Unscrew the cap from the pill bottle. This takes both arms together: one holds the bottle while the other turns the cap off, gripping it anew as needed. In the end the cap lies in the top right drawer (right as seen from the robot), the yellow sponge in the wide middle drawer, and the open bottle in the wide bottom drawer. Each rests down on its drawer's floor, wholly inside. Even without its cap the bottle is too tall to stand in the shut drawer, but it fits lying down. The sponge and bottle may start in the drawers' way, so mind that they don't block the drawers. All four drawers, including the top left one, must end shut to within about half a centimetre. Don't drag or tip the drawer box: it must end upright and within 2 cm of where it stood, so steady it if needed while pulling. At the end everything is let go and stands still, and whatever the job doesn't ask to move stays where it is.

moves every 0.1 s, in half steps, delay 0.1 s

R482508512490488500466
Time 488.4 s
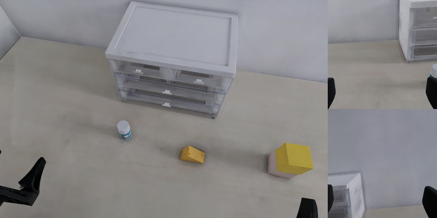C559 R567583260518476595598513485099 L422611291517522596598507481098

R462516524480478502466
R439528540464466502481
R424530549453460500500
R415534553446458495500
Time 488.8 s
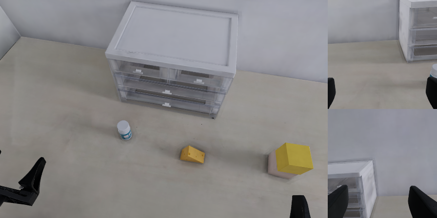C559 R560587264505489599599513496066 L422611291517522596598507481098

R412536555443458492500
R410538556440462486500
R408540558439464482500
R405542561441466480500
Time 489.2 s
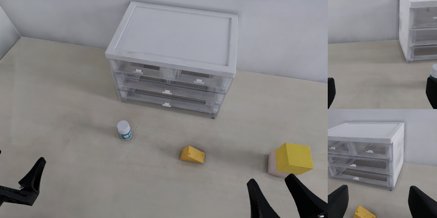C559 R544594273479528594598511519066 L422611291517522596598507481098

R401544562442466477500
R395548565444468475500
R389550566445468473500
R388550569450470474500
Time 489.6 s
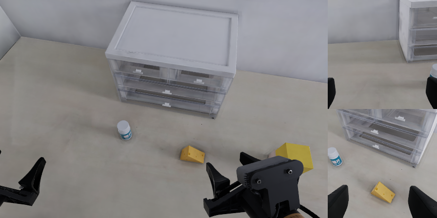C559 R529601282470557576595507532066 L422611291517522596598507481098

R390550568453472473500
R390550568458474474500
R389548566462476477500
R389548566469478478500
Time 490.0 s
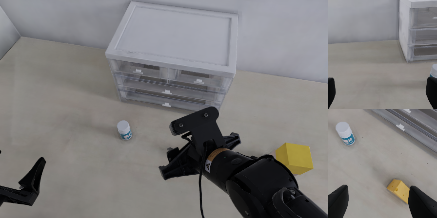C559 R511611295471580552589503545066 L422611291517522596598507481098

R389548564471480480500
R389548566476480483500
R391548566480482484500
R393550566485482485500
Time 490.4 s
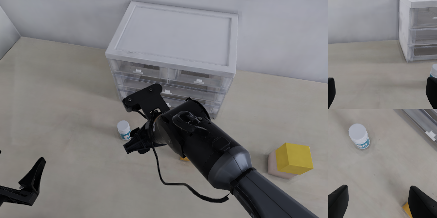C559 R492619307476590536584501554066 L422611291517522596598507481098

R393548564487484488500
R411540552492486491500
R429532542497488495500
R460516523499492496500
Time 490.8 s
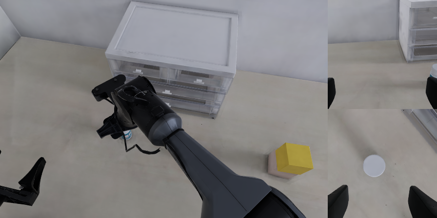C559 R475628317479594528580500560066 L422611291517522596598507481098

R481504508
R497496503
R498494502
R498494500
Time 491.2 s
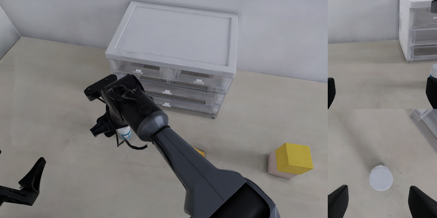C559 R472630319479594526578500562066 L422611291517522596598507481098

R498496500
hold
hold
hold
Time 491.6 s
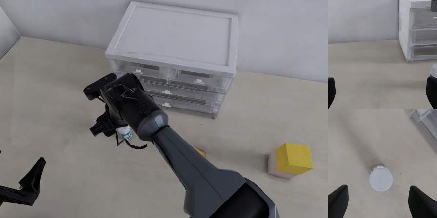C559 R472630319479594527578500562066 L422611291517522596598507481098

hold
hold
R499520506500500500492
R498540511500500500492
R495558515
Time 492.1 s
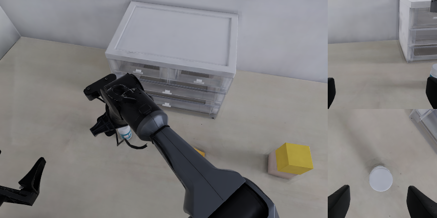C559 R471631319479594526578500563059 L422611291517522596598507481098

R495570515
R495566513
R497556513
R498534509
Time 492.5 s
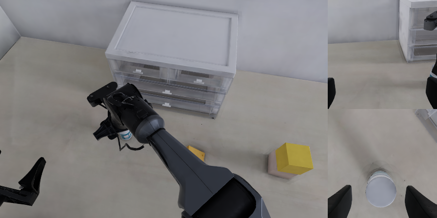C559 R470641321479594526578500563059 L422611291517522596598507481098

R501516506
R503506503
R503504503
R503504503
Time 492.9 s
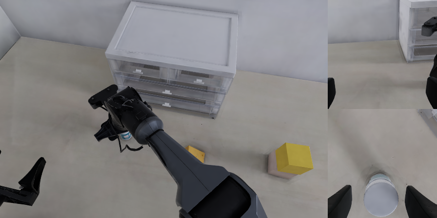C559 R470643321479594526578500563059 L422611291517522596598507481098

R503504503
R502504502
R504504501
R502502502
hold
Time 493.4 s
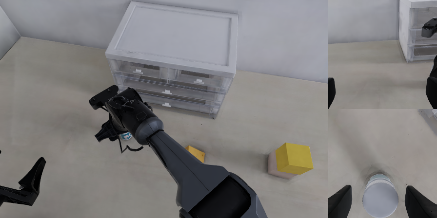C559 R470644322479594526578500563059 L422611291517522596598507481098

hold
hold
R500498500500500502460
R500498500500500502460
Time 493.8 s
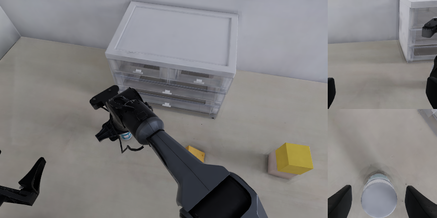C559 R470644322479594526578500563051 L422611291517522596598507481098

R500498500500500500460
R500496500500500500467
R500496500500500500467
R500496498500500500467
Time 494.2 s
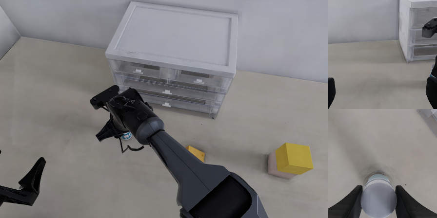C559 R470644322479594527578500563035 L422611291517522596598507481098

R499476494
R498454490
R499448457500494500490
R497450427500490502490
R498486421500488502490
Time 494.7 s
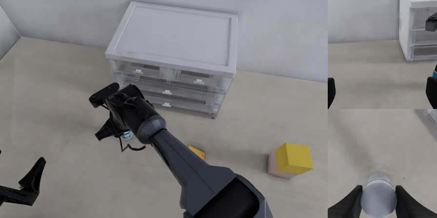C559 R472637317479594526577500563035 L422611291517522596598507481098

R491522426502488502490
R491542457502492502490
R492546479
R493526495
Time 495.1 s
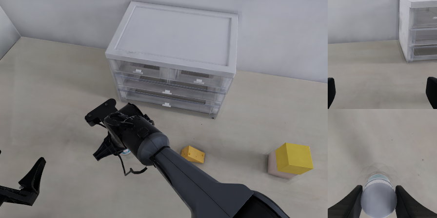C559 R472641308478594525574500568035 L422611291517522596598507481098

R494510499
R494506499
R495506497
R495506497
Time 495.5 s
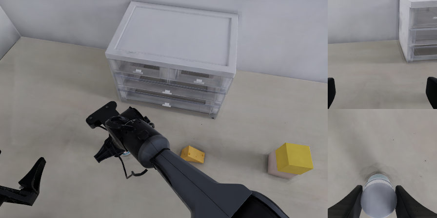C559 R471642308477594526574500568035 L422611291517522596598507481098

R495506497
R495506497
R497506497
R499506496
R500504498
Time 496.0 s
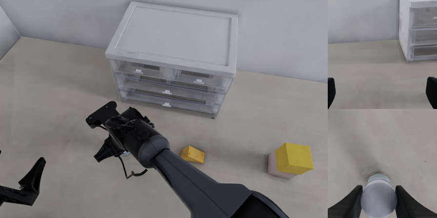C559 R471643308477594526574500568035 L422611291517522596598507481098

hold
hold
hold
hold
R500500500500500500525
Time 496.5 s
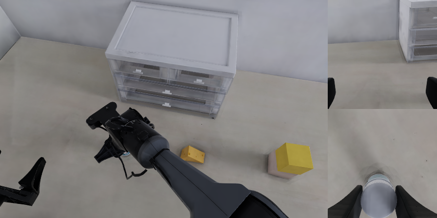C559 R471643308477594526574500568035 L422611291517522596598507481098

R500500500500500500525
R500500500500500500520
hold
hold
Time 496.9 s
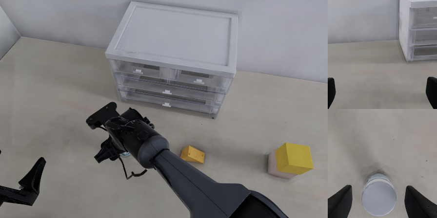C559 R471643308477594526574500568058 L422611291517522596598507481098

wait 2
R505472495
R508444490
R527412484498494498512
R545388480497488497512
R580418483497470495506
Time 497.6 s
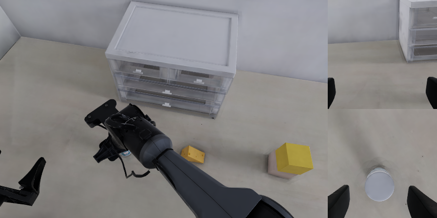C559 R473636306478594524572499569066 L422611291517522596598507481098

R614460490494454491500
R636500494492446491500
R643520490488442492500
R638520487492444500500
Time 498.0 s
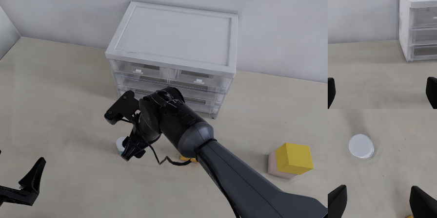C559 R491629305476596516554500584069 L422611291517522596598507481098

R636514486495446507500
R632512486501450512500
R628512487503452516500
R608510489505462515500
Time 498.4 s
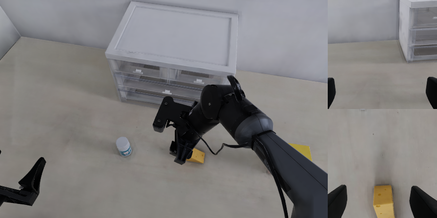C559 R514632305469595506529503596069 L422611291517522596598507481098

R587506488505470515500
R549500490504482511500
R518496490502490508500
R502494489499494504500
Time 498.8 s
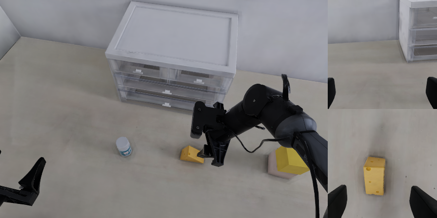C559 R528634305463593505514501599069 L422611291517522596598507481098

R498494490
R498496490
R498496490
R498496492
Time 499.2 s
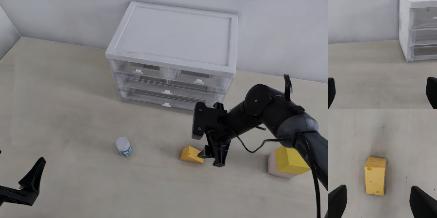C559 R528633304461592504513501599069 L422611291517522596598507481098

R501498494
hold
hold
hold
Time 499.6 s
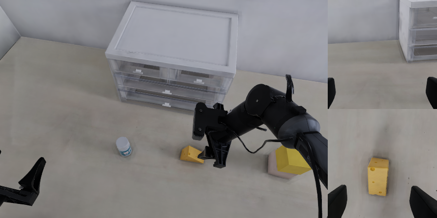C559 R528633304461592503512502599069 L422611291517522596598507481098

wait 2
R490526502500502500489
R482554504500504500489
R473584506500504500494
R467606509
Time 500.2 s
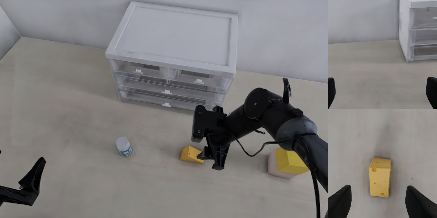C559 R526639303461592503514503599059 L422611291517522596598507481098

R469600509
R473586508
R483552508
R491526506
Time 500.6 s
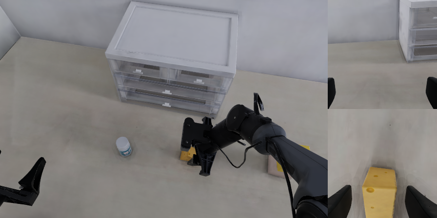C559 R522652303460592503514503599059 L422611291517522596598507481098

R495512505
R497508503
R497508503
R497508503
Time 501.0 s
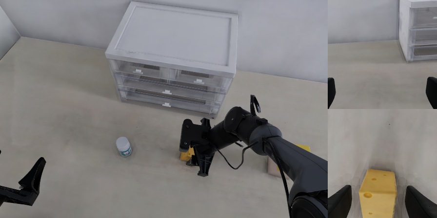C559 R522653304460592504515502599059 L422611291517522596598507481098

R498508500
R498504500
hold
hold
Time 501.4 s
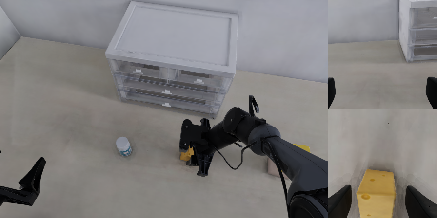C559 R522654304461592504515502599059 L422611291517522596598507481098

hold
hold
hold
hold
R500500500500502500465
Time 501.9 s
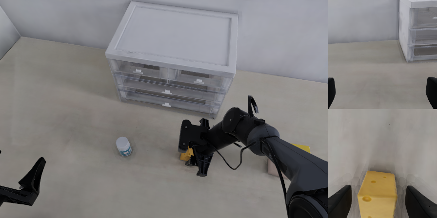C559 R521654304461592504514502599059 L422611291517522596598507481098

R500500500500502500465
R500502500500500500480
hold
hold
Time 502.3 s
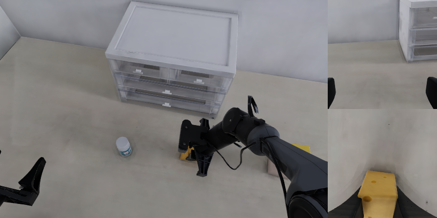C559 R521654304461592504514502599026 L422611291517522596598507481098

hold
hold
R506476499 L516504509485506499460
R514450497 L534508517473514498460
R529416500500512498500 L569508538462524494466
